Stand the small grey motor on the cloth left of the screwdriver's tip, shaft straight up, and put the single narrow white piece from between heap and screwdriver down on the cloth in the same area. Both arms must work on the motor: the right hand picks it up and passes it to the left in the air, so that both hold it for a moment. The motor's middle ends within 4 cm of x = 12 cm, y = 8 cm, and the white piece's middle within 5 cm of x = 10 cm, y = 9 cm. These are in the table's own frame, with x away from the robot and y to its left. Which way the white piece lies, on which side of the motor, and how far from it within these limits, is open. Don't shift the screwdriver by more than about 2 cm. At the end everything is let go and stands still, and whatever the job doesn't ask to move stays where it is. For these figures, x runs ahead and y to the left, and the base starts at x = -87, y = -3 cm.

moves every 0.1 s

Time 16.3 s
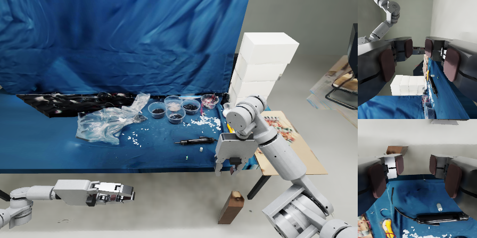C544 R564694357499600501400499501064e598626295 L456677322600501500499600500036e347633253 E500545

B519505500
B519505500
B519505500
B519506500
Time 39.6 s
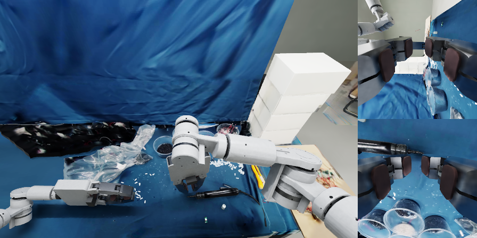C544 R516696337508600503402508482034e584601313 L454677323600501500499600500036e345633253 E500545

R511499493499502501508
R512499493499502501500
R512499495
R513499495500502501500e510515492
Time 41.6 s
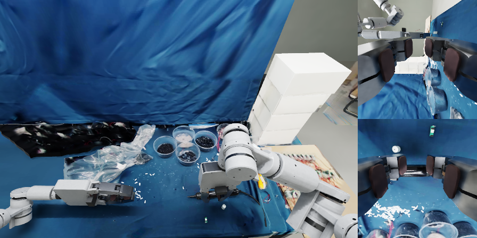C544 R542695326503600501400503494050e607621300 L454677323600501500499600500036e345633253 E500545

R511501496
R512502496500501501500e506511488
R511502496e504513486
R509502494500502501500
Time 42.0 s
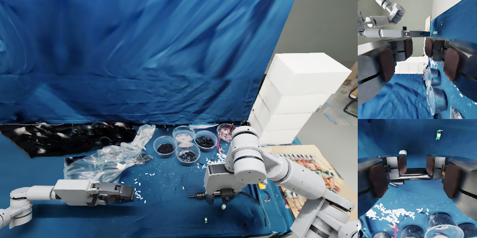C544 R547696324501600501400501496050e610624296 L454677323600501500499600500036e345633253 E500545

R509501496
R508502496
R507501497500501500500
R507501498e499509490
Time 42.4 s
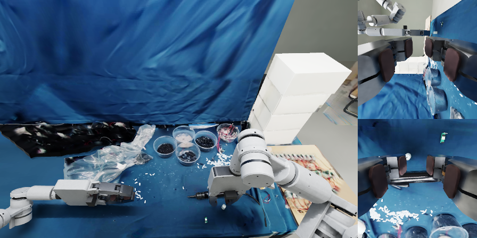C544 R550696323501600501400501497050e613625294 L454677323600501500499600500036e345633253 E500545

R506501498500501501500e498510489
R504501496
R504501498
R504501499
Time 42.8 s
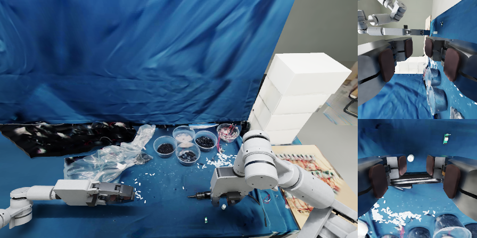C544 R552696322500600501400500498050e614628290 L454677323600501500499600500036e345633253 E500545

R504501499499501500500e496506493
R504501499e494508491
R501501497
R502500498
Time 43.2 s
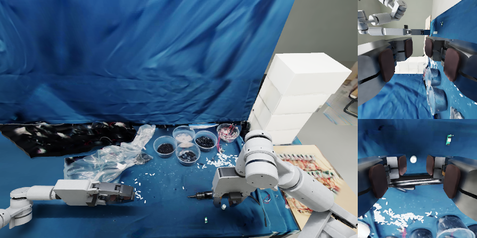C544 R554697322500600500400500499050e613630288 L454677323600501500499600500036e345633253 E500545

R503500499
R502501499e496506492
R502501499e494507491
R501500498500501501500
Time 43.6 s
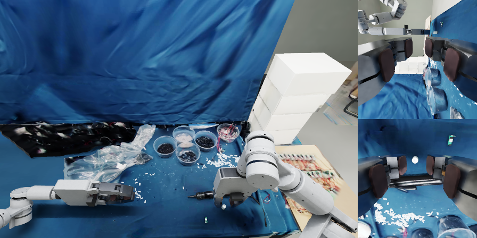C544 R555697321500600500400500499050e612632285 L454677323600501500499600500036e345633253 E500545

R502500499
R502501499
R502501499e495505494
R502500499e493506492
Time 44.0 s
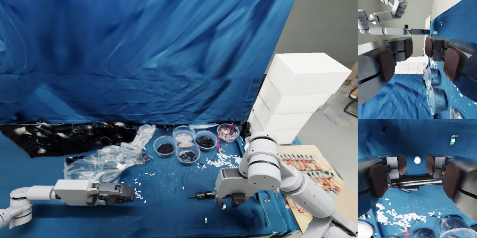C544 R556697321500600500400500500050e612633284 L454677323600501500499600500036e345633253 E500545

R501500498
R502501499
R502501499
Re494505493
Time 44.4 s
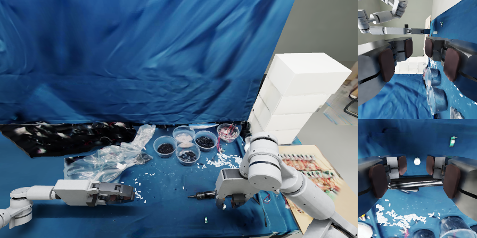C544 R556697320500600500400500500050e611634283 L454677323600501500499600500036e345633253 E500545

Re493505494
R499500498
hold
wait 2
R494499503
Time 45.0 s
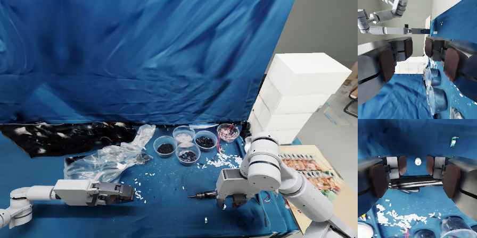C544 R557697320500600500400500500050e609635281 L454677323600501500499600500036e345633253 E500545

R489498506
R488498507
R488498507500499499500e481499503
R492498504e483501499
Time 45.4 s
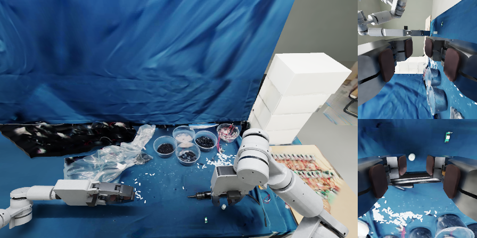C544 R553697323501600500400501499050e604634283 L454677323600501500499600500036e345633253 E500545

R489499503
R488499506500499500500
R488498507500498500500
R488498507
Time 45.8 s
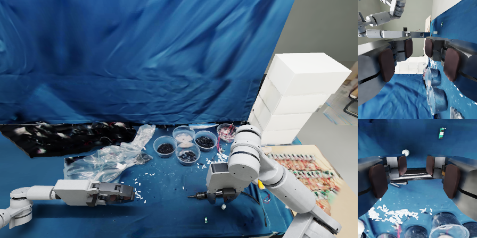C544 R548696326501600500400501498050e599633285 L454677323600501500499600500036e345633253 E500545

R488499506500499499500e486496504
R488499506e486496505
R486498506500498500500
R492499504
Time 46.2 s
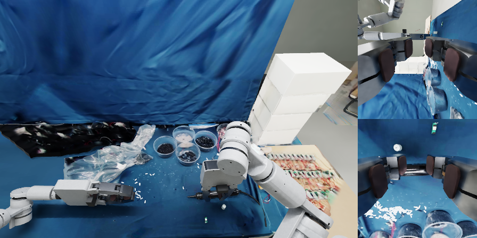C544 R543696328502600500400502496050e595631288 L454677323600501500499600500036e345633253 E500545

R493500504
R490500506500499499500
R487500507
R487500507501499499500
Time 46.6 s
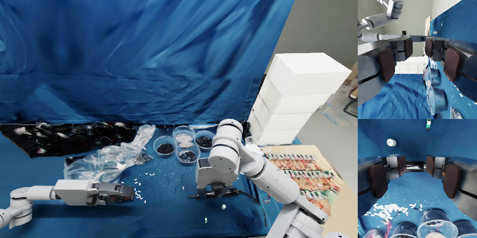C544 R538696330503600500400503494050e591629290 L454677323600501500499600500036e345633253 E500545

R488499506e497491511
R488499506500498500500e499489513
R489499508
R494500505
